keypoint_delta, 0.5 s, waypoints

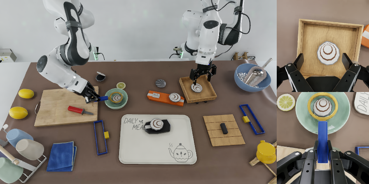R -216 804 535, 48 87 11, 24 -1 -97, 20. L 378 812 652, 10 96 -26, -96 3 -26, 88. Camera 891, 1 81 58, 100 -1 0

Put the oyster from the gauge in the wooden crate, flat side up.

R500500500505500482495500520 L500493467474508601480514523
